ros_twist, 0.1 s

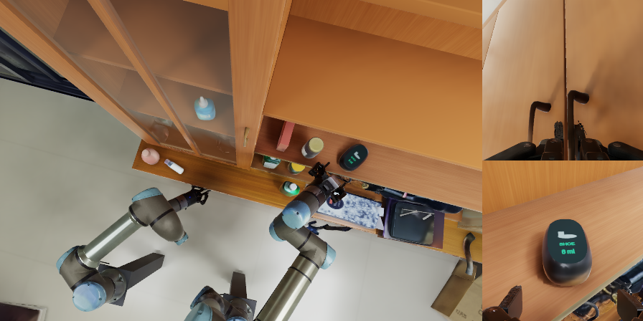R 672 -533 828, 62 -50 -60, -63 -78 0, 87. L 558 -15 190, 58 -61 -54, 73 69 0, 12. Camera 444 -223 1919, 18 4 -98, 22 -98 0

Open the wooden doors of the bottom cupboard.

right_twist: {linear: {x: 0.000, y: 0.000, z: 0.000}, angular: {x: 0.00, y: 0.00, z: 0.00}}
right_gripper: {position: 0.087}
left_twist: {linear: {x: -0.013, y: -0.002, z: 0.001}, angular: {x: 0.00, y: 0.00, z: -0.04}}
left_gripper: {position: 0.012}
